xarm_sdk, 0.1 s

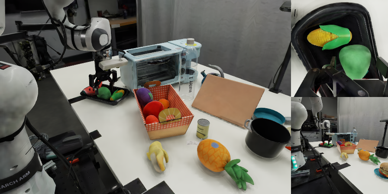R 386 382 45, -11 -4 -99, -98 -18 12, 81. Camera 104 -456 497, 46 74 -50, 84 -55 -4
arm.set_servo_cartesian([386.0, 382.3, 44.7, 173.4, -1.1, -79.5])
arm.set_gripper_position(776)

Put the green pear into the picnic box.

arm.set_servo_cartesian([386.0, 380.8, 40.8, 174.0, -0.3, -78.4])
arm.set_gripper_position(732)
